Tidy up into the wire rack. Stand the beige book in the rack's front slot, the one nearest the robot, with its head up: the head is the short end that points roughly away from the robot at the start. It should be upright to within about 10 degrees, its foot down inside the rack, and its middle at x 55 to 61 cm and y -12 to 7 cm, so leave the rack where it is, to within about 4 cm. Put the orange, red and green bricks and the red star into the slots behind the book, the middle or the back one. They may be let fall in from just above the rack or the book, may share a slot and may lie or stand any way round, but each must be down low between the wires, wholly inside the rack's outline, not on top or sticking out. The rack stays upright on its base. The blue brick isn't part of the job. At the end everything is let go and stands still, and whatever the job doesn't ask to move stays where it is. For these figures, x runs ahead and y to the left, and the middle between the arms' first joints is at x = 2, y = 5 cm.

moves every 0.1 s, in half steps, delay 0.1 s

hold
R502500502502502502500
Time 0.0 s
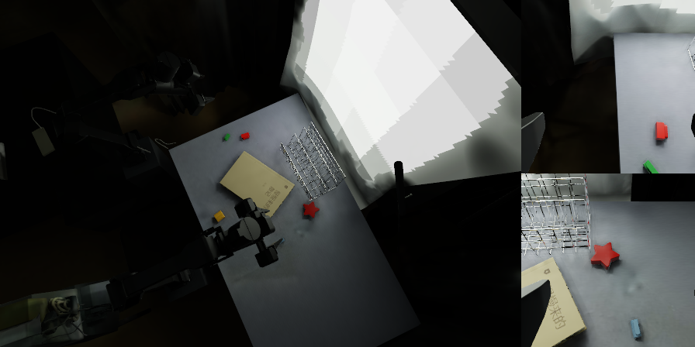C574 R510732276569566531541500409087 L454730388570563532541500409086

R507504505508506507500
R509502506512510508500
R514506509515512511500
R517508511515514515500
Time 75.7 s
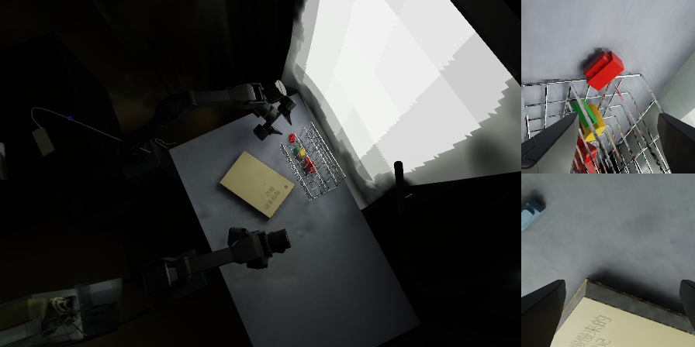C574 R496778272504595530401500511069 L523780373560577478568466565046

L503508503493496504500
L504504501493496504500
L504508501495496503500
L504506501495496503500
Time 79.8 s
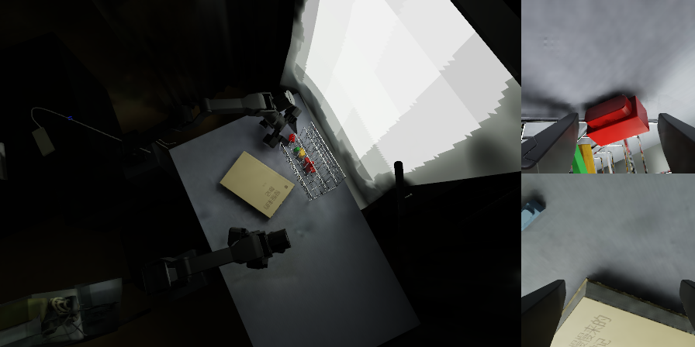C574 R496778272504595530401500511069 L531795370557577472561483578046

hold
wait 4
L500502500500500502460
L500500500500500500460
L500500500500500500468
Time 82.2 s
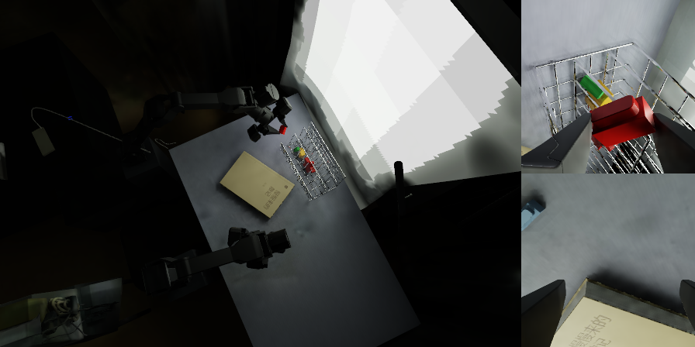C574 R496778272504595530401500511069 L519769367565575487571446545031

L481450490528516488490
L481452490529516490490
L482458492527514490490
L491472494517508492490
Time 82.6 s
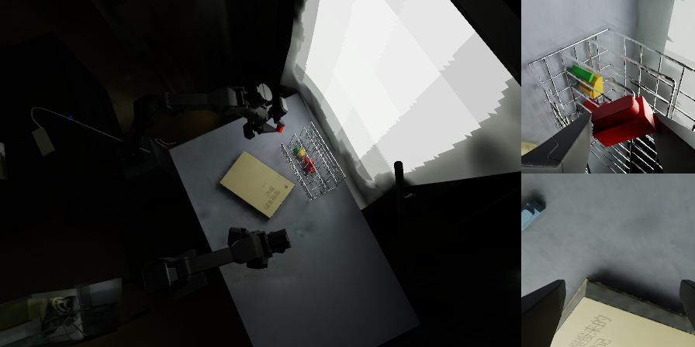C574 R496778272504595530401500511069 L515760365570571493571434525031

L496492499505502497490
hold
hold
hold
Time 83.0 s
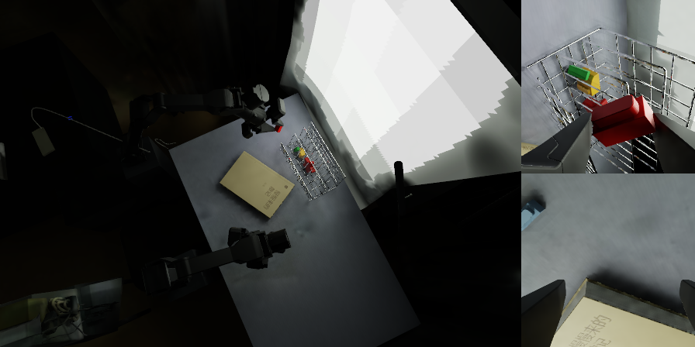C574 R496778272504595530401500511069 L514758364571570495570431520031

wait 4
L503498497502502500490
L507500494508506498490
L514500491515510495490
L519504484523516493490
L526504480531518491490
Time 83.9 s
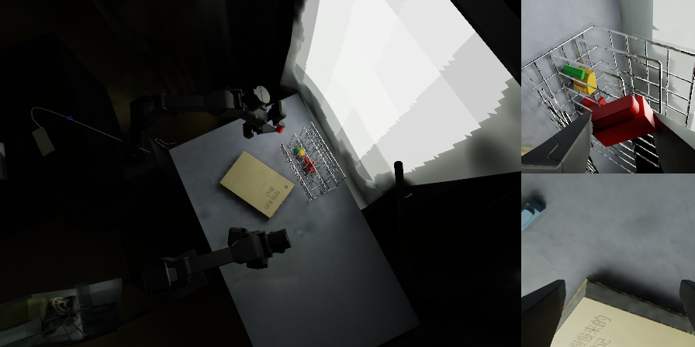C574 R496778272504595530401500511069 L516758363572569495569428512031

L529506475537522490490
L535502470542524487490
L537500463546526486490
L538502459550528485490
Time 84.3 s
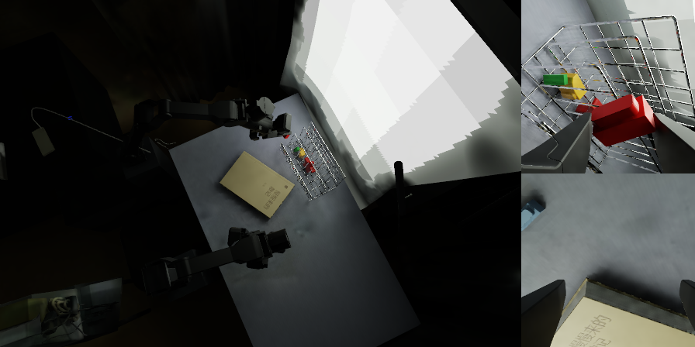C574 R496778272504595530401500511069 L522759357577564500562424482031

L537500453554528484490
L535498452556528486490
L532500448556526486490
L531496446556524486490
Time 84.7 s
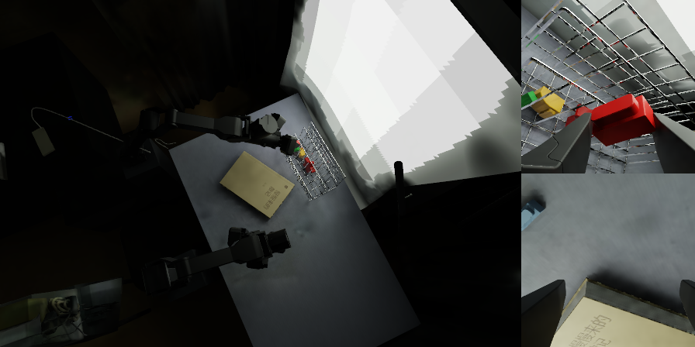C574 R496778272504595530401500511069 L529760348584554505547433443031

L527496443556522486490
L523496446556520486490
L519494447554518486490
L515498446551516489490
